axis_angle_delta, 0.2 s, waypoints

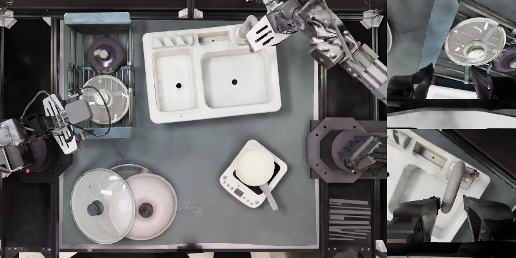R 297 -179 212, 18 19 -96, 58 -81 -5, 33. L 86 279 150, 16 -38 -91, 92 40 0, 55. Camera 48 -4 959, 2 -1 -100, 0 -100 1

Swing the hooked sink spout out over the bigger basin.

right position: 1.3 -1.5 -0.1; rotation: -0.27 -0.22 0.94 11.2; gripper: 3.2
left position: -6.8 0.6 -0.1; rotation: -0.23 -0.16 -0.96 12.9; gripper: 5.5
